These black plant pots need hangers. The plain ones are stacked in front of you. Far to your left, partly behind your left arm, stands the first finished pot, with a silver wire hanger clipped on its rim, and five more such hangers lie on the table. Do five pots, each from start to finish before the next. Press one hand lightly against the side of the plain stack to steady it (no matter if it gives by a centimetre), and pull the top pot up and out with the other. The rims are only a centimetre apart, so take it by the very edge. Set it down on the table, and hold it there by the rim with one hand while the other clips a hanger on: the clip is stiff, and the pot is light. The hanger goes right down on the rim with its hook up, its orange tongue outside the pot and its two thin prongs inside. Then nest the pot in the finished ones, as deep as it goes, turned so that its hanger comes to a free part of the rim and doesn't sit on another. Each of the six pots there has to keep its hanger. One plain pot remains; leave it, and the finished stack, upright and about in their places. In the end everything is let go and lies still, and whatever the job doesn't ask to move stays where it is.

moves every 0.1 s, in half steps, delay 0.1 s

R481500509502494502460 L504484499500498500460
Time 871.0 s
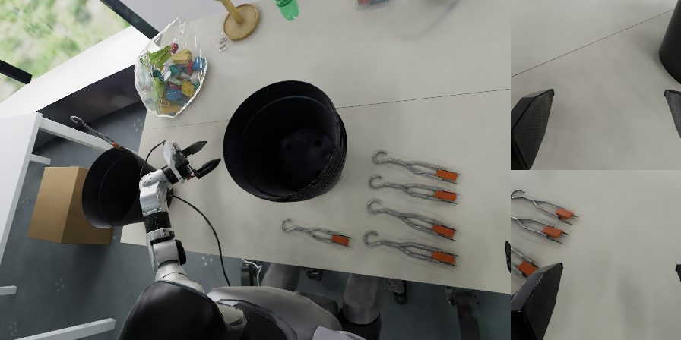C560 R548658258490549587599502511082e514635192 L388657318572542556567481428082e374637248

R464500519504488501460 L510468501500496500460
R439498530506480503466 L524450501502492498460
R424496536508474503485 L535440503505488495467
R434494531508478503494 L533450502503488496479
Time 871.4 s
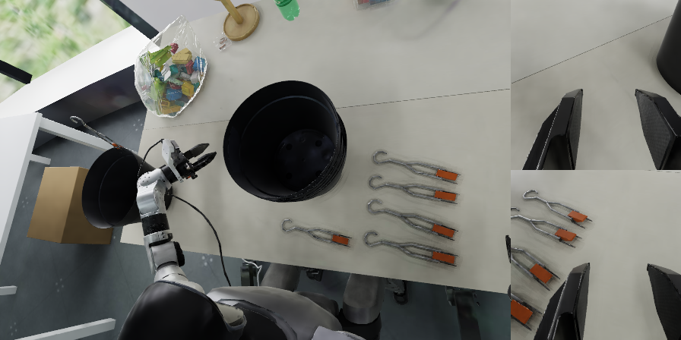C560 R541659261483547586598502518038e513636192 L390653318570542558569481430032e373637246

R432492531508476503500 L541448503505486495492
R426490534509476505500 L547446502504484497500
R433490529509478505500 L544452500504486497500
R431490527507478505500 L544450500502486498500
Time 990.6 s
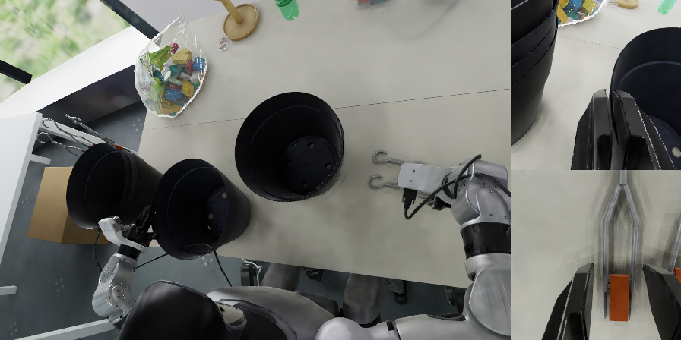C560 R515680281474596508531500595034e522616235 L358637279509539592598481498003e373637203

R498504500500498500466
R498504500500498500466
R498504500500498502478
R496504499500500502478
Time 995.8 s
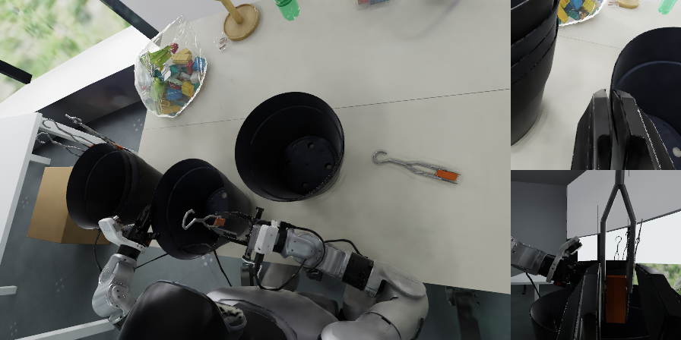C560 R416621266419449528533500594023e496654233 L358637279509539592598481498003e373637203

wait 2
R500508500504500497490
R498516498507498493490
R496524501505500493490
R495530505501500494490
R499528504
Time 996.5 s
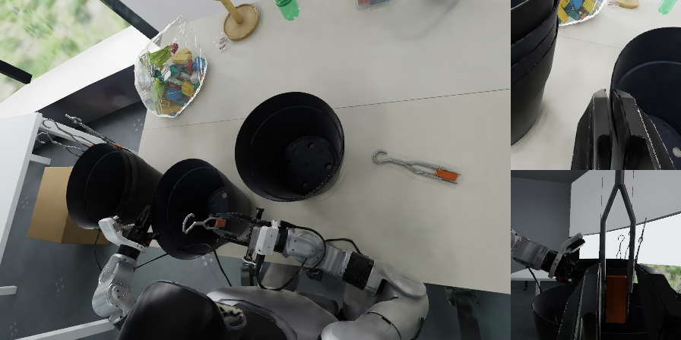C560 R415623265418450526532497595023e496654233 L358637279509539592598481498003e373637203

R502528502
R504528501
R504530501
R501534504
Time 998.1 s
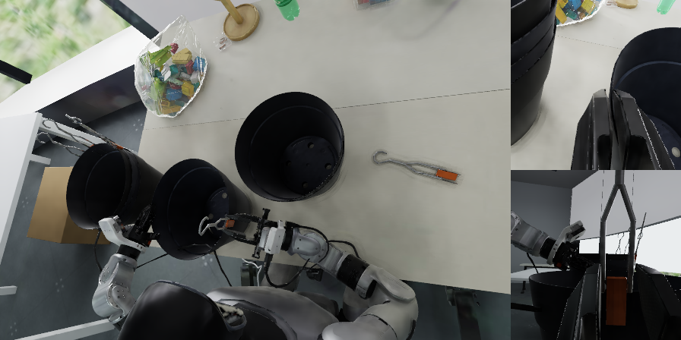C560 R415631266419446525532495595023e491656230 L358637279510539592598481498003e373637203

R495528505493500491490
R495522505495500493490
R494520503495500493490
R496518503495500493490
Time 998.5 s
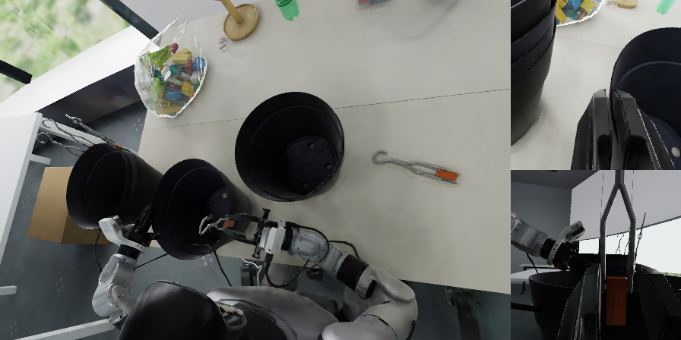C560 R415631266420446525532495595023e491656230 L358637279510539592598481498003e373637203

R496518503495500493490
R497518504495500493490
R497520504495500493490
R497520504495500493490
R497520504495500493490
R496518503495500493490
R496518503495500493490
R497518504495500493490
R497520504495500493490
R499508504495502495490
R500496502496502497490
R498504502496502497490
R496512503
R494518503
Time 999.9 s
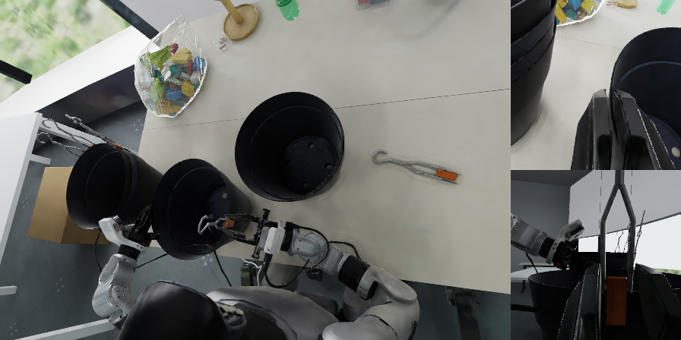C560 R415631266419447526533497594023e492656230 L358637279510539592598481498003e373637203

R495524505
R493528505
R492526503495500495490
R492524503495500493490
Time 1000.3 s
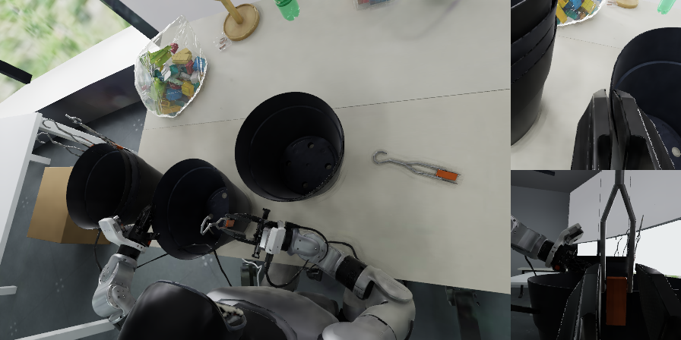C560 R415631266421444526533496594023e490657230 L358637279509539592598481498003e373637203

R494522503495500491490
R492522503495500491490
R492522503495500491490
R492524503495500491490
R492522503495500491490
R492522503495500491490
R492522503495500491490
R492522503495500491490
R492522503495500491490
R492522503495500491490
R492522503495500491490
R498508500495500491490
R502494498494500489490
R500502500494500489490
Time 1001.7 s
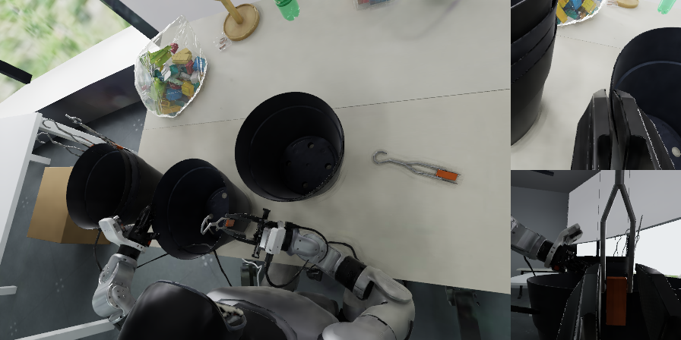C560 R415631266421445527534497594023e490657230 L358637279510539592598481498003e373637203

R500510500497500494490
R498516502
R498522502
R498526502
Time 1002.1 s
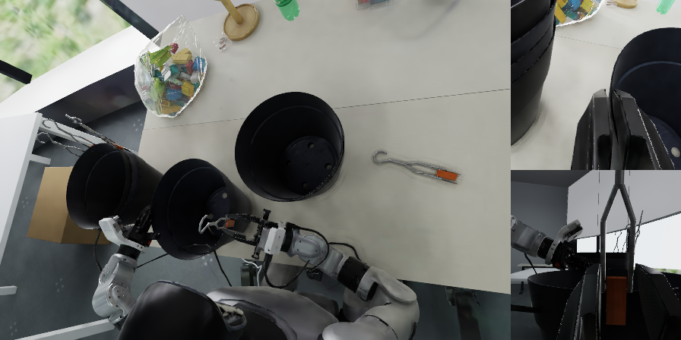C560 R415631266420447527534497594023e492657229 L358637279510539592598481498003e373637203

R498526502
R496524503497500492490
R497524504497500492490
R497524504497500492490
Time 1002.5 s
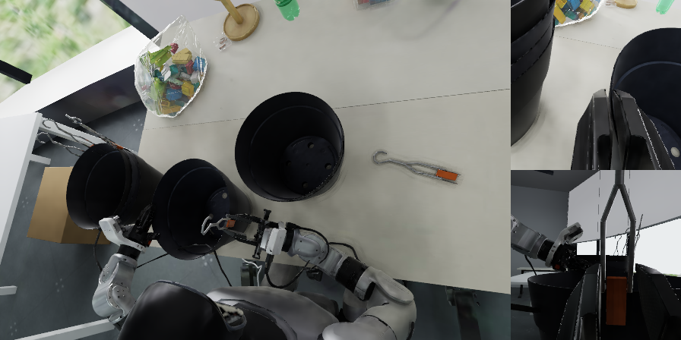C560 R415631266421444526534497594023e491657229 L359637279510539592598481497003e373637203

R497522504497500492490
R497524504495500491490
R497524504495500491490
R497522504495500491490
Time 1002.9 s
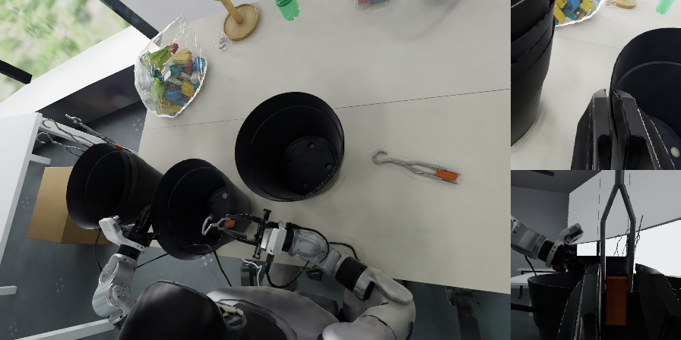C560 R415631266422444526534497594023e491657229 L359637279510539592598481497003e373637203

R497522504495500491490
R497522504495500491490
R497524504495500491490
R497524504495500491490
R497524504495500491490
R497522504495500491490
R499508504495500491490
R498494502495500493490
R497504504495500493490
R494512503
R495518505
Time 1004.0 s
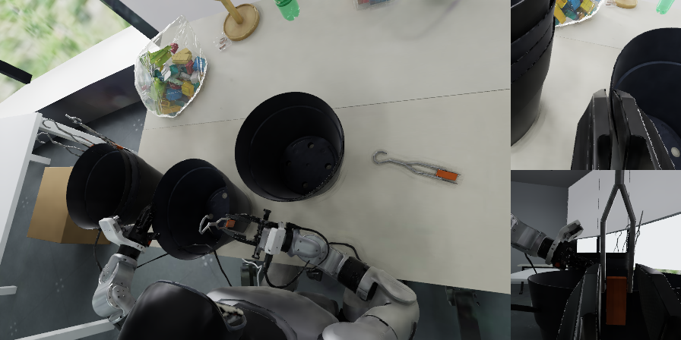C560 R415631266420447527534497594023e492657229 L359637279510539592598481497003e373637203

R495524505
R493528505
R493532505497500494490
R493530505495500493490
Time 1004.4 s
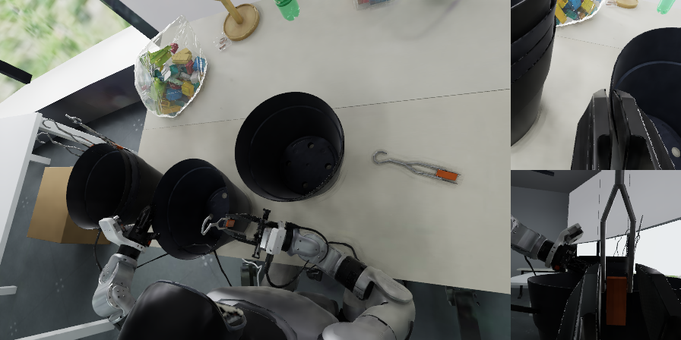C560 R415631266422443526534496594023e490657230 L358637279510539592598481498003e373637203

R493528505495500491490
R493528505492500489490
R493528505492500489490
R493528505492500489490
R493528505492500489490
R493528505492500489490
R493528505492500489490
R493528505492500489490
R493528505492500489490
R493528505492500489490
R493528505492500489490
R493528505492500489490
R498506502492500487490
R502484500492498487490
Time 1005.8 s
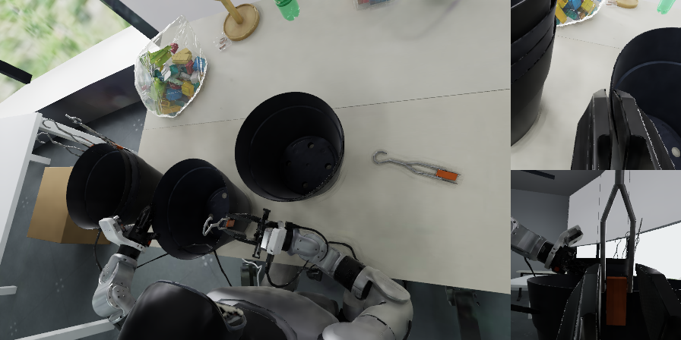C560 R415631266422443526534496594023e490657230 L358637279510539592598481498003e373637203

R502488500494498489514
R502492500497498496512
R502492500500500502510
R506478499503500508500
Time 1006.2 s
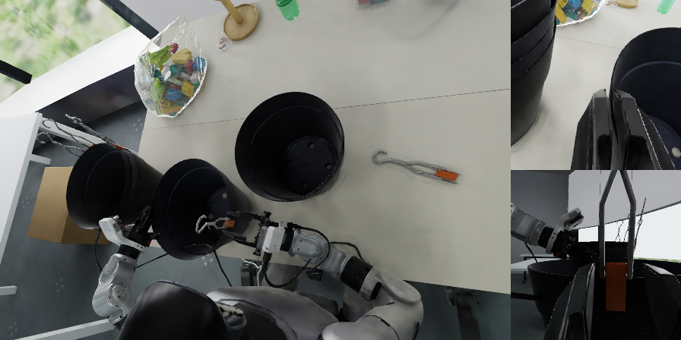C560 R414634266416453528533497594033e493656230 L358637279510539592598481498003e373637203

R506480499503500508500
R506478497503500508500
R526492495503500506500
R543506490
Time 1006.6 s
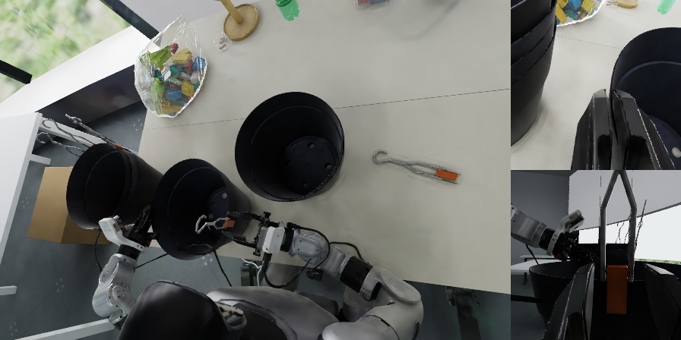C560 R415633266417452527532497595034e494656229 L358637279510539592598481498003e373637203

R559522488500500498500
R563524488497498496500
R565524489497496492500 L498482498
R566522493497496490500 L497462496502498498497
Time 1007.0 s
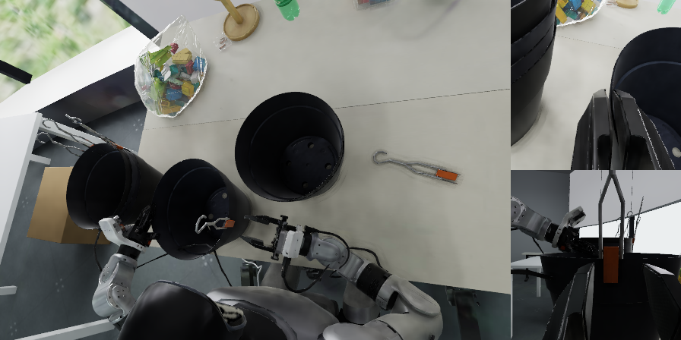C560 R424637264415455527532497595034e501653226 L358637279509540591598481498003e372637203

R558518496497496490500 L493434491506496497497
R548512500497496490500 L489406491514494496497
R543510502497498492500e526482482 L487388494520494497497
R533508502499498494500e516488484 L491410495520496497497e486456488
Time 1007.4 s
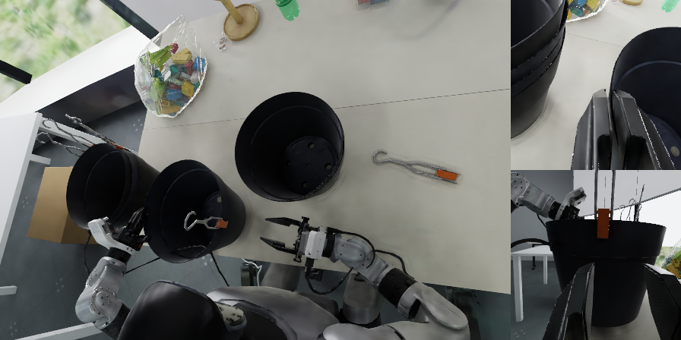C560 R434642263411462525528497596034e509649223 L357630276507544590598479502003e369632204

R533508506499500494500 L489410491522494495497e493454477
R537514505498498488500 L483402490526492495497
R543518508496498486500 L481380490531492494497
R535512507497500490500 L485402492528494496497
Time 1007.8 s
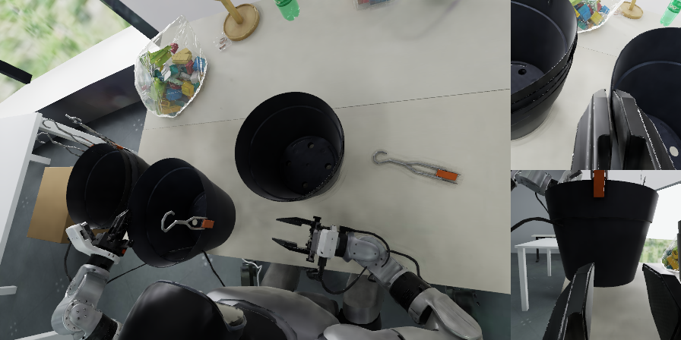C560 R439644262409467524526497596034e512646221 L355620273504541591597477506003e367624201

R536510509499500492500 L482406488528492496497
R538512511499500490500 L476402485527488494497e502460484
R544516514498500486500 L469392482529486494497e504450481
R536510513499502490500 L476404489528490496497
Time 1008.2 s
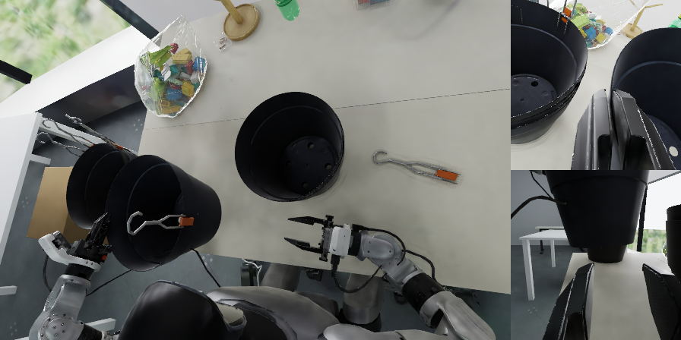C560 R445646263407472522524498597034e515642221 L351609269499536593596473511003e367618200

R536510515501502490500 L475400491532492498497
R541510517500500488500 L466400488530488498497
R547512518500500486500 L457394483530484498497
R539508517501502490500 L468410486528488498497
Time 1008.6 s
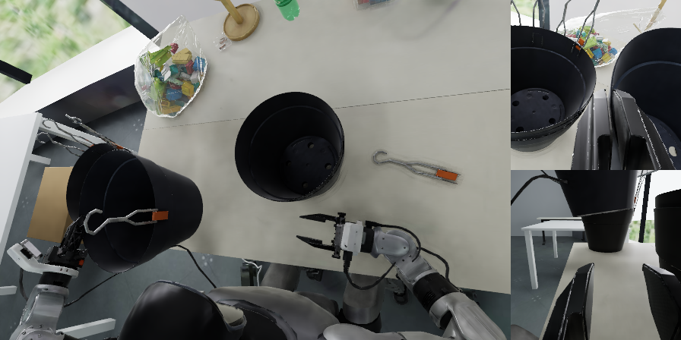C560 R451648264405478521522497597034e518639221 L345598267493529595594471516003e368611198

R537508519499502490500 L462414489528486498497
R541508523500502488500 L454412490528484500497
R548508526500502484500 L440406490528480500497
R537508523498504488500 L450418488527484503497
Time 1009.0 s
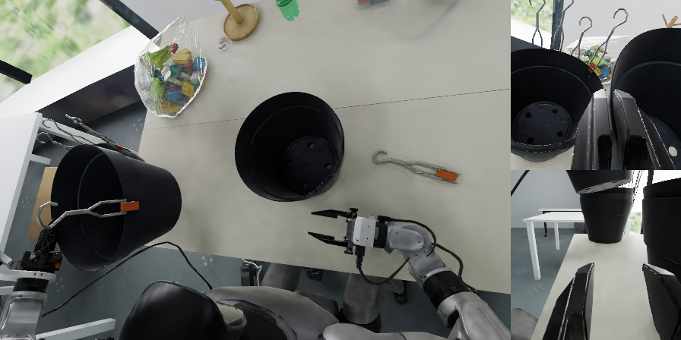C560 R456650266403484520521497598034e519636221 L339589265484523596592468523003e368605199

R538506525498504486500 L442428492527480503497
R540504529498504486500 L433432495527476503497e491484525
R549504534500504484500 L419432497525470503497
R538502527500504488500 L439444494521478503497
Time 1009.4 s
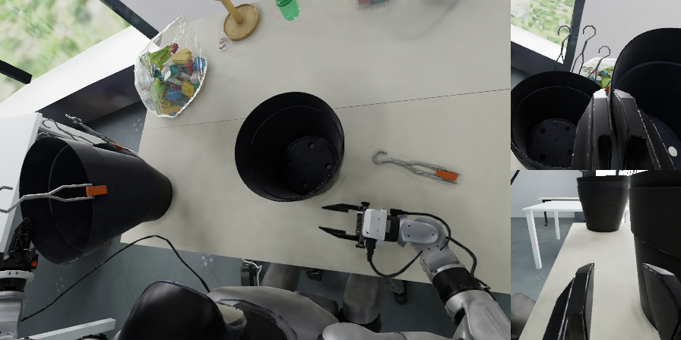C560 R462651269402491520520497598034e520633222 L329581265473517595588465531003e367600202

R538500529498504488500 L435458495519474504497
R541496535498504486500 L430468501519474504497
R548496542498504484500 L416474507517468504497
R546494542498504482500 L416498507510468503497
